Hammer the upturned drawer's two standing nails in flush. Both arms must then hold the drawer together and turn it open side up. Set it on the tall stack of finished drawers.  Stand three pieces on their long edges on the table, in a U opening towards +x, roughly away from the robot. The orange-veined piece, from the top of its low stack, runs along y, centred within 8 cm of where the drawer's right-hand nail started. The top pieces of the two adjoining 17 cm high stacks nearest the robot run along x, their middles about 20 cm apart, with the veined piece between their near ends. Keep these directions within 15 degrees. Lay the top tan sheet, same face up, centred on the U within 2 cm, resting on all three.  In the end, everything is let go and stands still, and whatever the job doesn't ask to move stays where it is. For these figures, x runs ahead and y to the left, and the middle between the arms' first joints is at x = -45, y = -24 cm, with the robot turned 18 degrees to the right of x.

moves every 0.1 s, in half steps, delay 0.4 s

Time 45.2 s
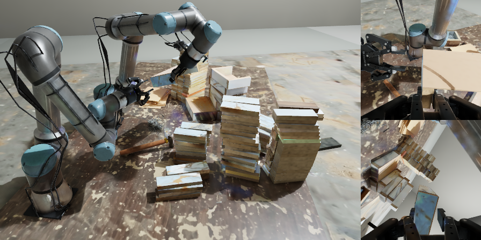C531 R468623537558500582452419534044 L496616534450579536554496584020

R515498518510500514540
R520498527513500522540
R524498533516500525533
R526496538517500528518
R526496538517498528500
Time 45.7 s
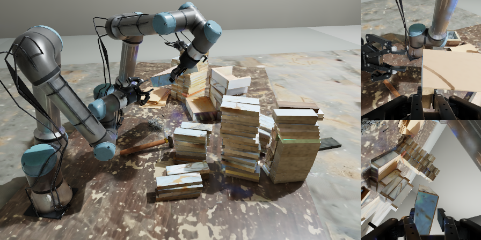C531 R469623537558500582453418533050 L496616534450579536554496584020

R526498538517498528500
R526498540513498522500
R528500540511500517500
R528500540507500511500
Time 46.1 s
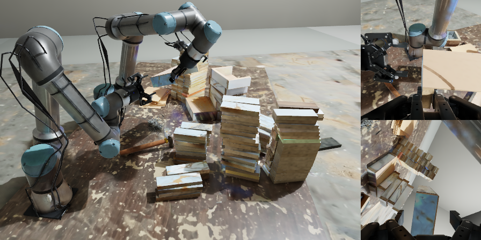C531 R472622541558501582462411527087 L496616534450579536554496584020

R528500540504500508500
R525500537
R523500534
R516500525
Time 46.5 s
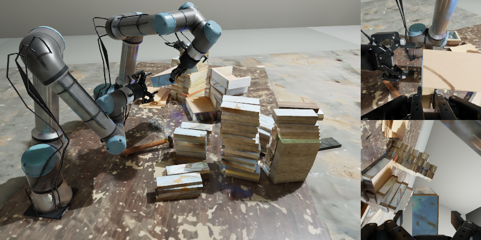C531 R475622546557501582470407522088 L496616534450579536554496584020

R510502519
R507502511
R502502507
R500500504502500501460
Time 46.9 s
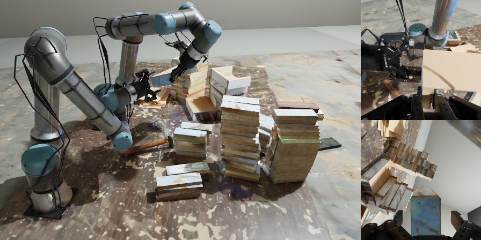C531 R478622550557502582472406521088 L496616534450579536554496584020

R499500502500500500460
R499500502500500500460
hold
R500500500500500500460
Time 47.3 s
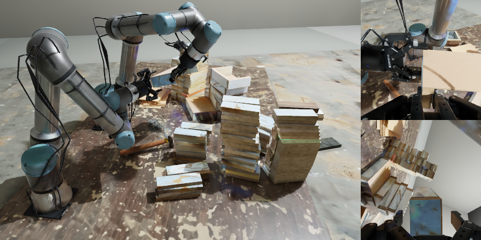C531 R479622551557502582472406521088 L496616534450579536554496584020

R500500500500500500460
R503498499498500495460 L503496499498500495490
R505496498495500492460 L504490500495500492490
R511492498491500484460 L506480500489500483490
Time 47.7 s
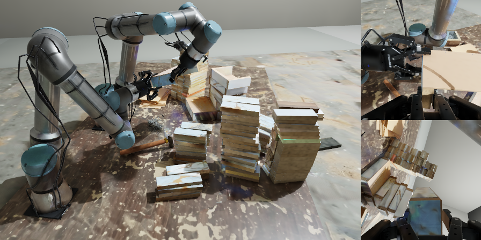C531 R479622551557502582472406521058 L496616534449579536554496584020

R516490497487500478490 L508470501485502477490
R518488498482502474490 L510464502482502474490
R520486497479502471490 L512458502479502471490
R522486498478502468490 L509456504478502468490
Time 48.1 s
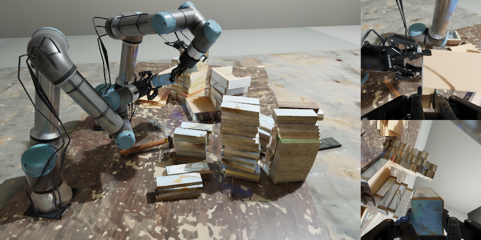C531 R479622551557502582471407522055 L496615534450579535554496584020

R523484496478502468490 L509454504476502467490
R525484496476502467490 L509454505477502466490
R525484496476502467490 L509454505477502466490
R525484496475502465490 L508454507475502465490
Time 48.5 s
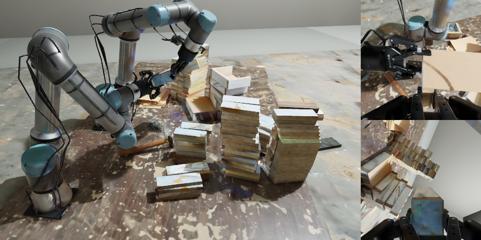C531 R481621551558501582461413529055 L497611535460587529554497584020

R527484495475502465490 L506454507475502465490
R527482495475502465490 L505454508473502464490
R527482495473502464490 L505452510474502462490
R527482495474502462490 L502452511472502462490
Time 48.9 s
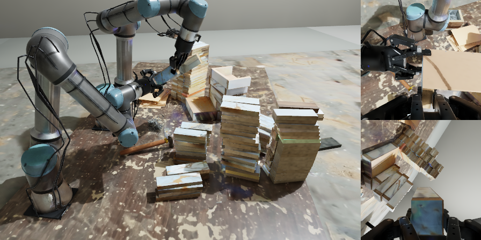C531 R484619551559501581451421537055 L498606535472594521554497584020

R529482496472502462490 L501454513472502462490
R529482496472504462490 L501454513470502459490
R532482495470504461490 L501454515470504459490
R532482495469504458490 L500454517469504458490
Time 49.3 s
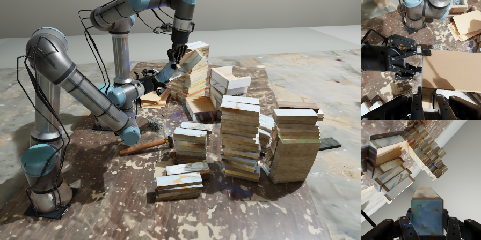C531 R487617551559501580439436546055 L499600537488599509554499584020

R533480493469504458490 L500456517469504458490
R534480494467504458490 L497456520467504456490
R534480494466504455490 L496458522466502455490
R536478494464504454490 L495458524462502452490
